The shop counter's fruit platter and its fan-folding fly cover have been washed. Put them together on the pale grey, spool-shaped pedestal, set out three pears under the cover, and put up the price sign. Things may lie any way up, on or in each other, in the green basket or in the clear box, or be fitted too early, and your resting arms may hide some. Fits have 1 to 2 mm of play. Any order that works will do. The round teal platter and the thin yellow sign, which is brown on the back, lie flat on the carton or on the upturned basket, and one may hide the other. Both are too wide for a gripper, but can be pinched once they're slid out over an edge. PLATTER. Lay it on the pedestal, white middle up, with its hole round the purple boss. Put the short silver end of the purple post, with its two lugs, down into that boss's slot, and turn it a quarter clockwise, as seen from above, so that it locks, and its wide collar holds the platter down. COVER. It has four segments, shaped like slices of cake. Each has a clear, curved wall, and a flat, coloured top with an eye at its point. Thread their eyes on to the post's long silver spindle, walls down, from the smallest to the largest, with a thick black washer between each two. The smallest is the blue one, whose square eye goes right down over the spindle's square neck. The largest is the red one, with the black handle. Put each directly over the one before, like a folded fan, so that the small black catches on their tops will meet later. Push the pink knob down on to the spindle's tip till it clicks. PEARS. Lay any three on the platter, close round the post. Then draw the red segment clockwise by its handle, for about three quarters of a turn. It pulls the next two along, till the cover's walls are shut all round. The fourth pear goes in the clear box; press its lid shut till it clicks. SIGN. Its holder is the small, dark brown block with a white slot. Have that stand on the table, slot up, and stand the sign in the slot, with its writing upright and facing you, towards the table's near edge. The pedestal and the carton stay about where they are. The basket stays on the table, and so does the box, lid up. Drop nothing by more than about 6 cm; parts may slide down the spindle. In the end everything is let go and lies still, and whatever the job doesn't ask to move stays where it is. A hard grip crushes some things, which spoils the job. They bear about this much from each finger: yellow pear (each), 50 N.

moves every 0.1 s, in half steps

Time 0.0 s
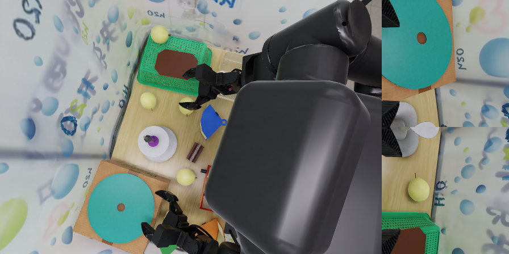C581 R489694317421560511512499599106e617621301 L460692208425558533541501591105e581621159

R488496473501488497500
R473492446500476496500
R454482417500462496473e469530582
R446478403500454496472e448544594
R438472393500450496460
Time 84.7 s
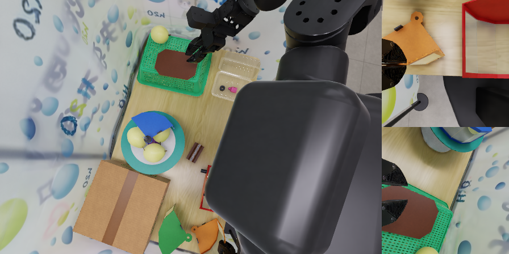C581 R499679345444582490482500598021e596568360 L532722163488599507596513477003e503597119

hold
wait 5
R492490479487494494500 L500488496
R485480459477488489500 L502476493
R467460440466480483500 L510478469
R461450419455476476500 L515486449
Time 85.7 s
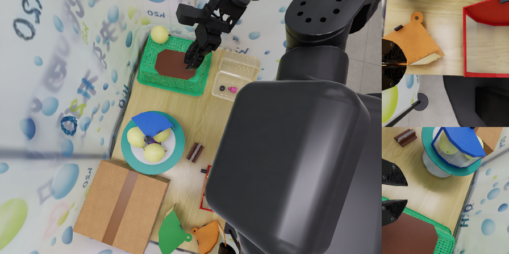C581 R497674332457583465474526593021e590570364 L532718160488599509596513476003e509589116

R449440416452474482500 L511458468502496499498
R451444416450476480500 L504428500508494499498
R454446417449478478500 L493424545520486501498
R454446412448476481500 L484432566525482503498e532428505
R456448412448478481500 L478452577528482507498e510462505
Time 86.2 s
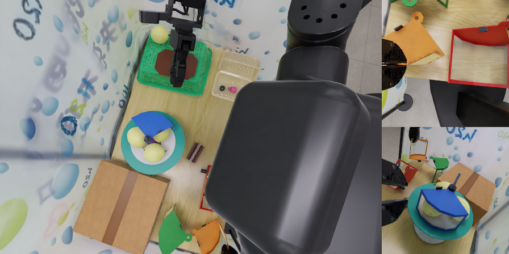C581 R488661310482563425465568565021e568580373 L532704166487597520598516486003e523569115

R458450411447480479500 L478468572528484507498
R460450410445480478500 L475474571527486509498
R460450410445480478500 L470476573526488512498
R463454412445482478500e394580469 L474476578528490513498
R464454411445482478500e402588456 L470474584529490515498
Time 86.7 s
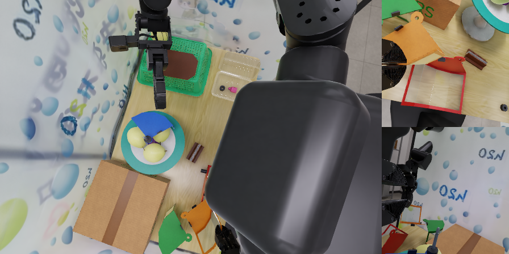C581 R478644284509513401475596510021e537597370 L524696189473586544596527505003e521572114

R471466428455488483500 L466472585530494518498e459554498
R478476446467492487500 L462468591532496522498e448566503
R488490474483496494500 L456460598535500525498
R498502490 L449450603537504531498
R500504500 L442442601537512535498
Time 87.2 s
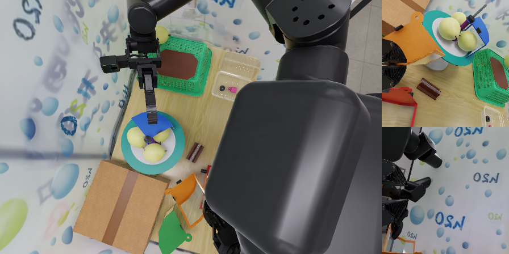C581 R474639275515492401482598490021e526606364 L512685214456560567587546517003e510588116

L441436599536516538498
L431428590534520540498
L432422587534526539498
L429418578532530539498
L429412574532534539498
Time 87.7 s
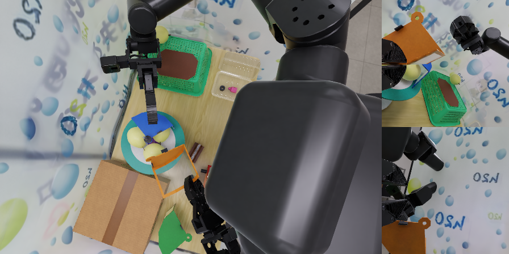C581 R474640275515492401482598490021e526606364 L497665237461520590572567516003e502595119

L441426552525528531498
L452442537519522523498
L475470518509512512498
L487490505502502506498
hold
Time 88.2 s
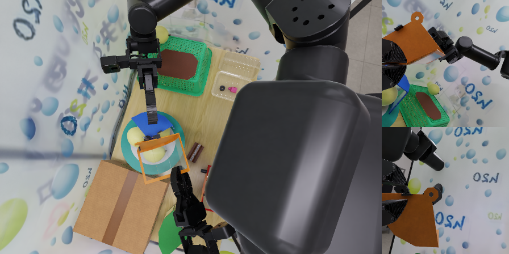C581 R474640275515492401482598489021e526606364 L489656243471506596565575515003e498595120

hold
hold
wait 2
R503502490
R506502481
R510500469
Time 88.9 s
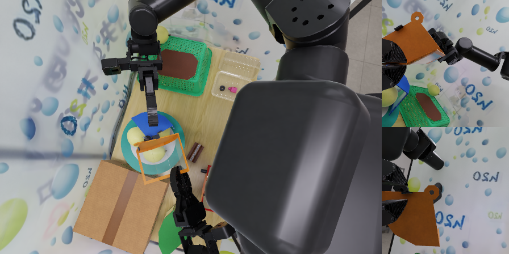C581 R475640272515492401482598490021e527607364 L489656243471506596565575515003e498595120

R511500462499500498500
R511498462
R509496467
R505496474
R504496482
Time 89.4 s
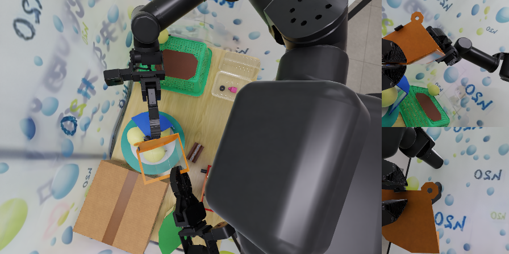C581 R476640265514492401483598490021e526608363 L489656243471506596565575515003e498595120

R502496489500500500478
R500496496500500500478
R501496497500498500487
hold
hold
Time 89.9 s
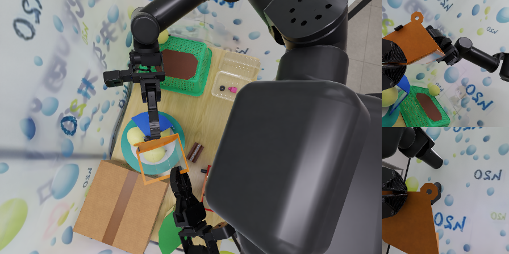C581 R476640264514492401484598490005e526609363 L489656243471506595565575515003e498595120

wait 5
L501500502500500500514
L501500502500500500506
hold
L499504498
L497504499
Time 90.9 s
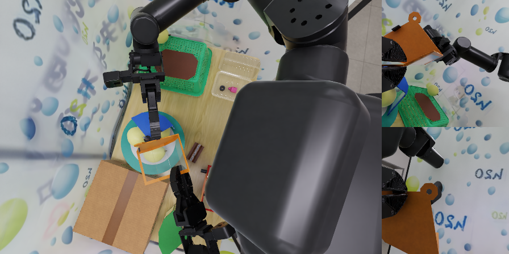C581 R477640264515493401484598490005e526609363 L489655244471505596565575515007e498595120

L497502499
L499502498
L499502498500500500509
L499502498500500500509
L500500500500500500507
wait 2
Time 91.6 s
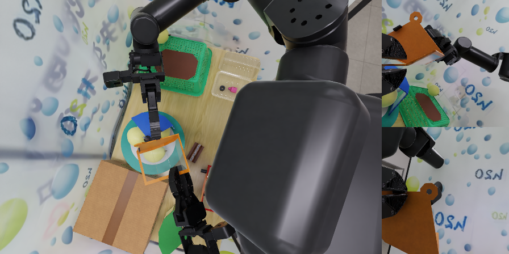C581 R477640264515493401484598490005e526609363 L489656244471505596565575515015e498595120

hold
hold
L500500500500500500512
L500500500500500500512
L500500500500500500508
hold
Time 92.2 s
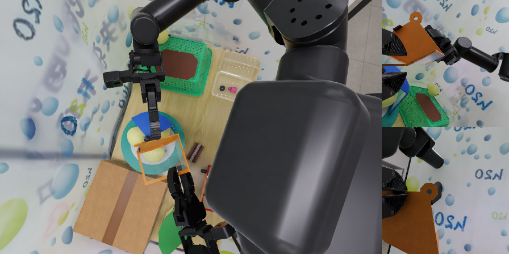C581 R477640264515493401484598490005e526609363 L489656244471505596565575515025e499594120

hold
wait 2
L508498471
L516496445
R498480505512500504496 L517510432493504505500
R495460510527500509496 L518514434488508509500
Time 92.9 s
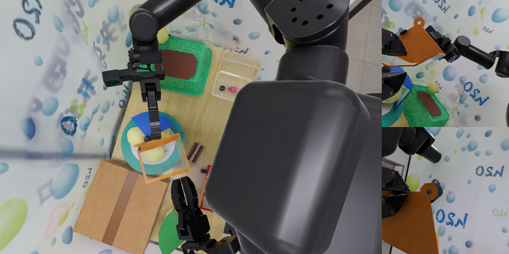C581 R477638264515499401483598497005e526605364 L493655233474506596563576512025e506588117

R493434520545498517496 L506532442477520524500
R493422522559496521496 L498544449468532535500
R490426525562496524496 L488548451466534541500
R490440525562496524496 L488548451466534541500
R493464526562496524496 L490546450466536541500
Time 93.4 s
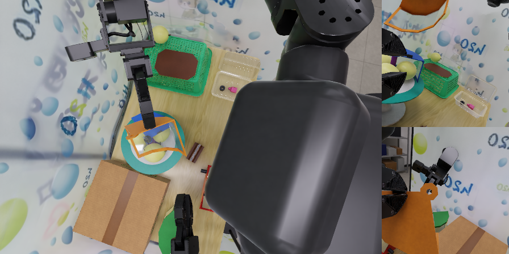C581 R475623270513552416468583546005e524583368 L494667220497530595534590473025e515581114

R492476524562496524496 L490546450466536541500
R494498524564496523496 L491546452466536541500
R492514524564496523496 L491544452466536541500e502480499
R494542524565496520496 L491542454466534541500e500480500
R494562524565496520496 L498544454465534539500
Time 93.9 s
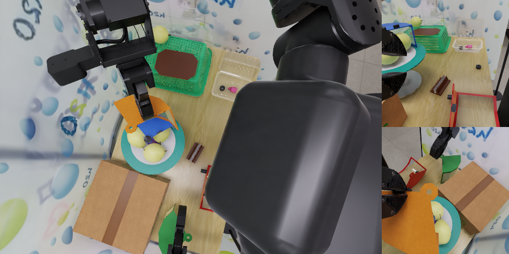C581 R473628276500591460454536581005e516564362 L493680207510560579486579441025e517577114

R498596524560496518496 L498544454465536539496
R500622522555496516496 L498544454465536539500
R505630513540498511496 L496542455467536538495
R508628505527498505496 L498542456467536538500
R508588499513498501496 L498544456467536538500
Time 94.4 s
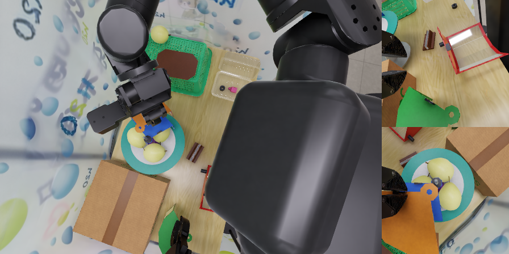C581 R471654280488599495451498587005e504564354 L491691195507584554444548432021e518575114

R507550489e479538489 L503542456467536536500
R498520494e490524495 L507544457467536536500
R499508496 L508544459467536536500e472508504
R494500500 L511536468473528525500e472510504
R494500502 L513526478483522517500
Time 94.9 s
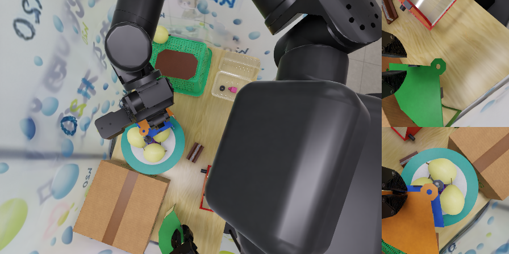C581 R473660278489599496450498587005e502568353 L491702184489596527416505447020e513577115

R494500502 L506514487491512510500
R496500501 L509506496
hold
hold
hold
R500506487
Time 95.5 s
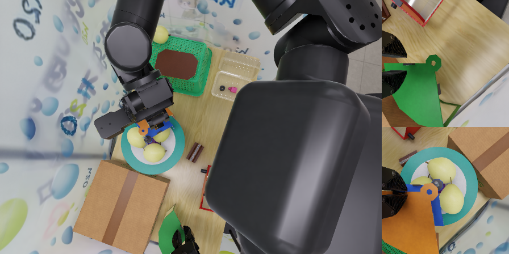C581 R472661278489599497450497587005e501569352 L491704182486596524413500451020e512578115

R499512475
R500512477
R498510484
R499506492
hold
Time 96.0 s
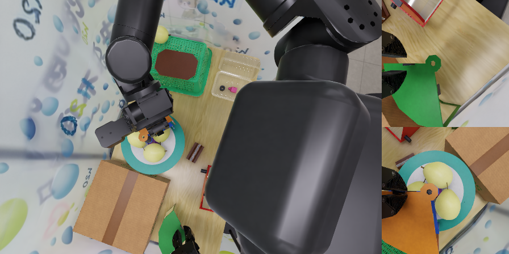C581 R472663274489599496450497587005e498570349 L491704182486596524413500451020e512578115

hold
hold
R500506500
R500510500
R503512501
R502512499
